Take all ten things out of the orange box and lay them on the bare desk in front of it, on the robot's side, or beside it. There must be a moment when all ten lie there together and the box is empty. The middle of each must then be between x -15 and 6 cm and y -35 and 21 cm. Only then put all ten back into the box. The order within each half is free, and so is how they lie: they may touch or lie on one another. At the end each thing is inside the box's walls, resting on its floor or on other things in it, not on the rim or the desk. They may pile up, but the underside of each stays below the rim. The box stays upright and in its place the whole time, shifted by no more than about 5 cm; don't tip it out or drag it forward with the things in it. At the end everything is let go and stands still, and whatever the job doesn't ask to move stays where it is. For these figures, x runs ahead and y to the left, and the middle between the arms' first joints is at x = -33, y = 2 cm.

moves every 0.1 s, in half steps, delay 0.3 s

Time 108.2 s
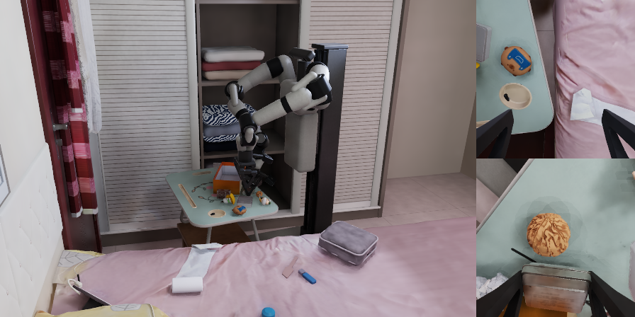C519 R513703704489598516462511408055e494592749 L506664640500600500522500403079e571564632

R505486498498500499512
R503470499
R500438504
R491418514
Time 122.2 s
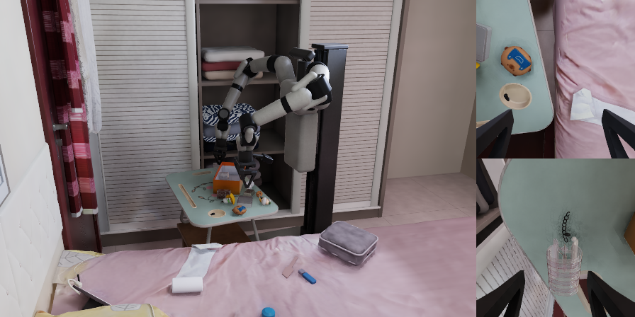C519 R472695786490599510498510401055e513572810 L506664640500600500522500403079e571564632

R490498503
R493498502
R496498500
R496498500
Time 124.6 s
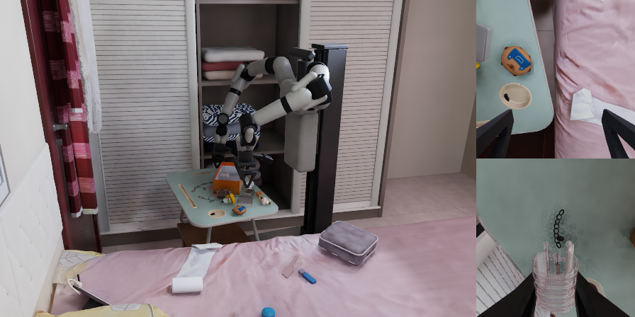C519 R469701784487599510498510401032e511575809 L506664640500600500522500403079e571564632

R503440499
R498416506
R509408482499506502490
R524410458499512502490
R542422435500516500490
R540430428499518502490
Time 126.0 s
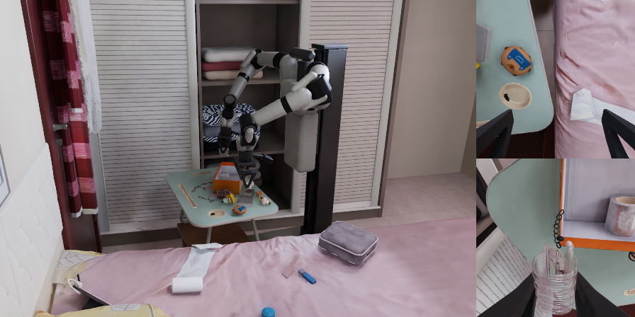C519 R478675770489599510489509401032e523561813 L506664640500600500522500403079e571564632

hold
R504508489e493506497
R522526459502502501490e476522495
R544540435501504498490e464536493
R551538432496500494490e467536492
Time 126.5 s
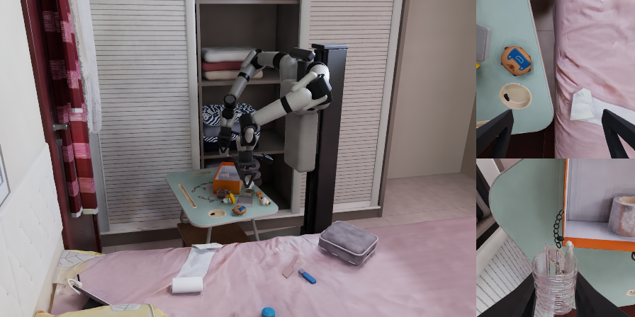C519 R478675771488599511487510401032e522563813 L506664640500600500522500403079e571564632

R527520468e482518495
R504504489
R500500496
R500500496
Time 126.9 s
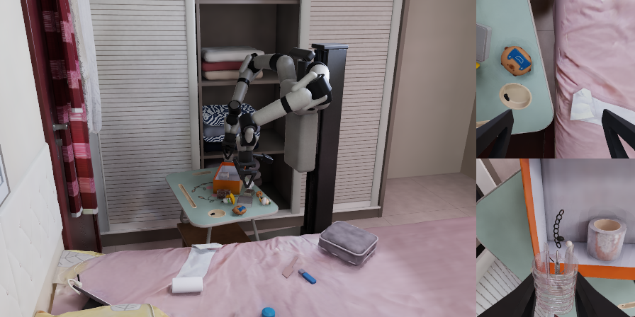C519 R485681761490599511484510402032e518566812 L506664640500600500522500403079e571564632

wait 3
R499512497
R497524497
R497528497
R500528496
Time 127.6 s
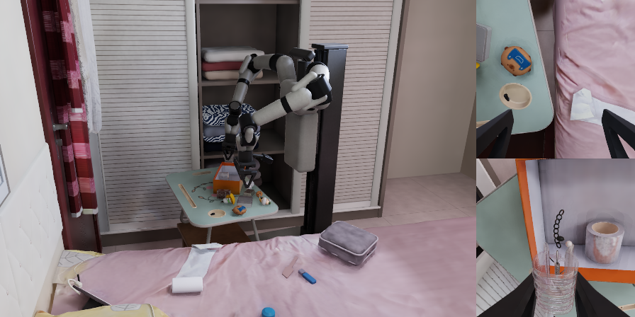C519 R485681761489599511484510402032e517567812 L506664640500600500522500403079e571564632

R498528493
R500532494
R500524494
R500522496
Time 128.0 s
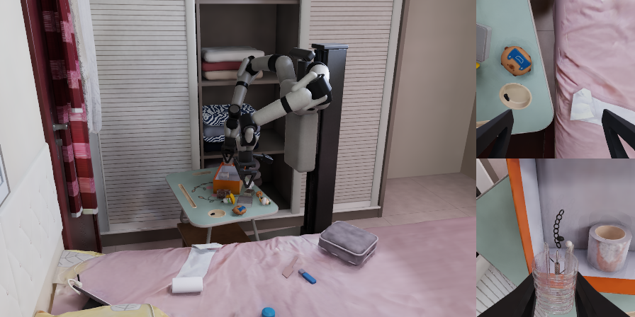C519 R484686761489599512484511402032e515570811 L506664640500600500522500403079e571564632

R496526494
R498528495
R502528494
R500530494
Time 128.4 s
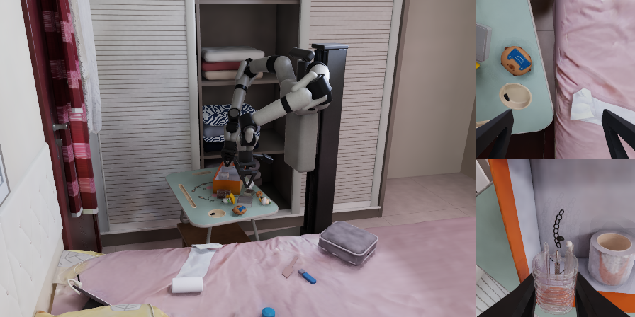C519 R484690761489599512484511402032e512573810 L506664640500600500522500403079e571564632

R498522495
R500522494
R498526495
R500520496
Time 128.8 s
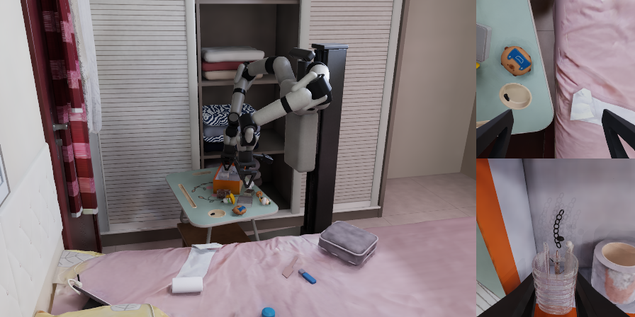C519 R484696761490599512484511402032e510577808 L506664640500600500522500403079e571564632

R502512494
R498510493
R498508495497500501514
R502504494498500499509
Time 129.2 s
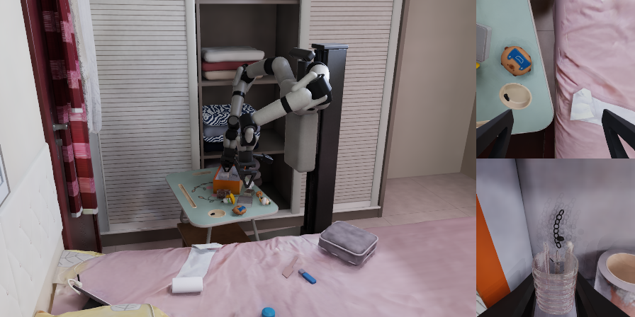C519 R483699761490599512484511402032e508579807 L506664640500600500522500403079e571564632

R502484494498498499508
R502466494
R503434493
R501412496
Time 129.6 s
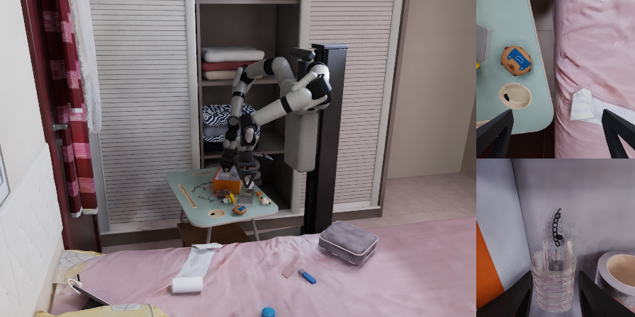C519 R483700761489599512484510402039e508579807 L506664640500600500522500403079e571564632

R523410468496500494500
R544420440493500489500
R558430421491498484508
R555432416491498484508
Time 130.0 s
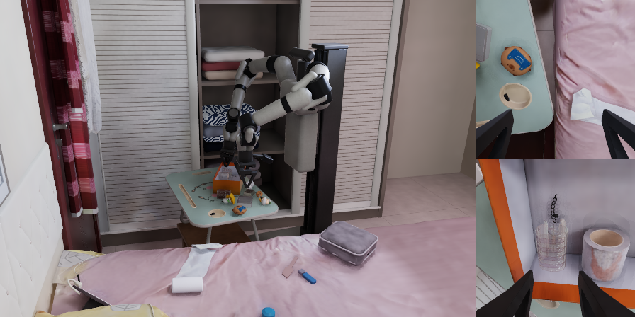C519 R484687759489599511485510402039e512572809 L506664640500600500522500403079e571564632

R553432417491498484509
R558434415490496486505
R532460448494498493500
R511488483
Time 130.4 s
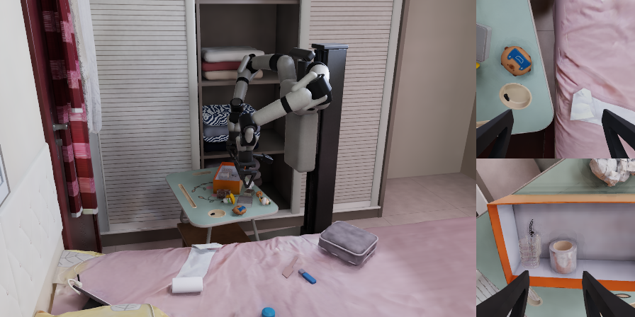C519 R495673745500600506486506401048e515567810 L506664640500600500522500403079e571564632

hold
hold
hold
hold
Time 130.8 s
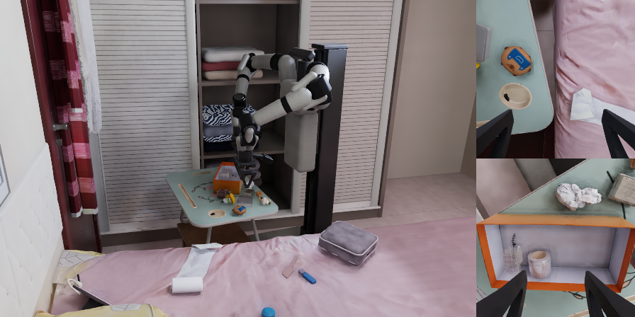C519 R500666735504600502488503401051e514565808 L506664640500600500522500403079e571564632

R504510495501500498500e491508495
R509534482503498497500e468530482
R521566461504496495500e444560462
R539590436503494493500e429592443
R559600413499492491500e430618431
